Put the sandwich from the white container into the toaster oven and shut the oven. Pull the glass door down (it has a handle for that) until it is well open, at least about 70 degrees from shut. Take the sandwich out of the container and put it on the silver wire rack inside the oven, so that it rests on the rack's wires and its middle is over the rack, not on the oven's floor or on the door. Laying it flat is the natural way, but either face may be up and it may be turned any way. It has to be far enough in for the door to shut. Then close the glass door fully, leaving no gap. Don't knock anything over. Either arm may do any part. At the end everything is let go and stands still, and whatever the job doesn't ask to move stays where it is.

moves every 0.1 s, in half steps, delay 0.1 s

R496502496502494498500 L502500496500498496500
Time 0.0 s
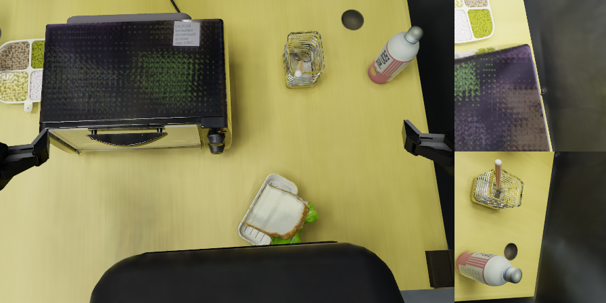C577 R580659309476559577596501529106e575651194 L414657302516558580598503478107e428652189

R493506491504488496500 L507502493499496492500
R484518477507478491500 L513504485498492482494
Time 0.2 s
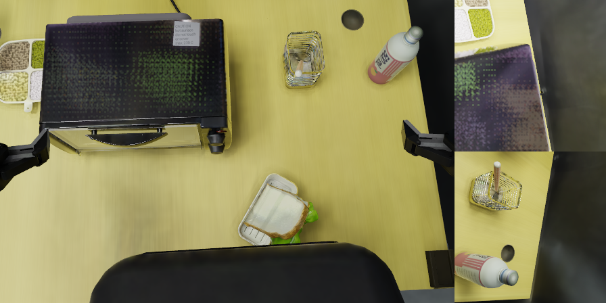C577 R579658309474558578595499532106e576651193 L414658302517558580598501479107e429652189

R477524468509466487500 L518502479498490474494
R470536455510456483493e555438417 L520502474497486466490e546506498
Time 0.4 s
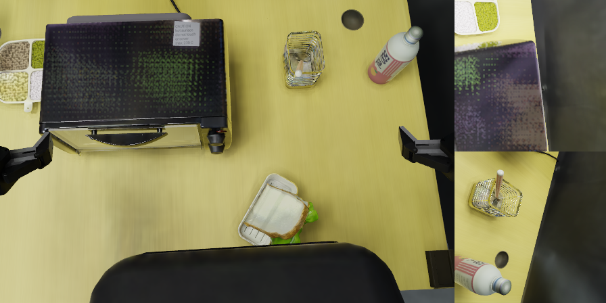C577 R577659307469555577591493541106e577648187 L416658300519558579598493482104e432653189

R468540449514450477493e573428422 L523504470497482462493e549504494
R469546443512448475492 L521504468497480462490
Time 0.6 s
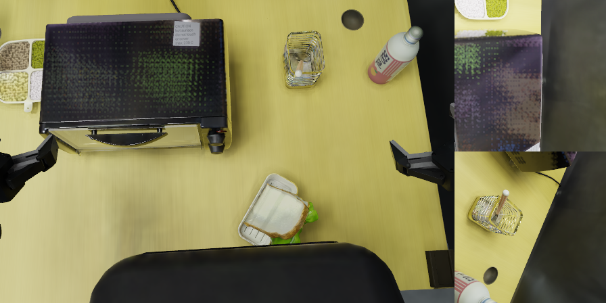C577 R572661304459553575581484556103e582642180 L419659297523556580597480487098e436654189

R465546443512446477495 L521508464496480459493
R464542447514446477494 L516510457494478459489
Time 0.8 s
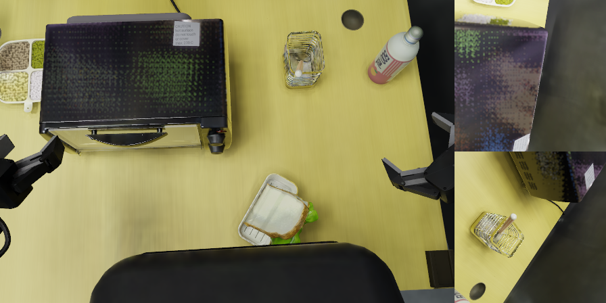C577 R569664298450552569567473569098e588636175 L422658295526553581594467491092e439653186

R464542449514446477500e558462501 L518514451492476453492e485460414
R462538451514446477494e559468513 L520516450491474447489e492452405
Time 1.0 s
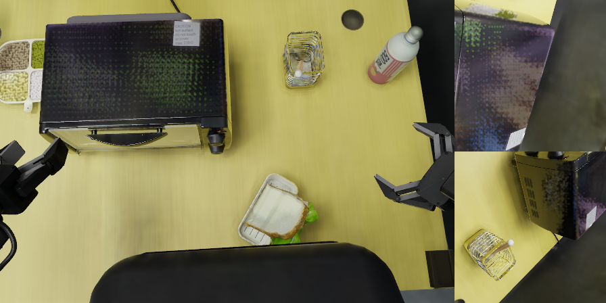C577 R564668293441553561549463579095e593633174 L424659293528550582590457496086e438651182

R462538451514446477500 L522522450489472443493e498444403
R462536451516444477494 L522530454487472445490e504442408
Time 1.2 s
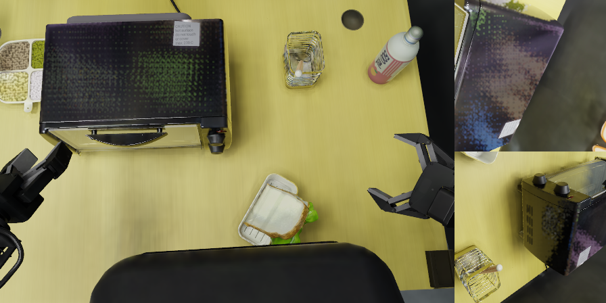C577 R560671288434554552529455584092e598630176 L427659290530546584582443502080e437647174

R464534451516444477500 L522540460486478455493
R464532455516446479494 L531536473492484459490
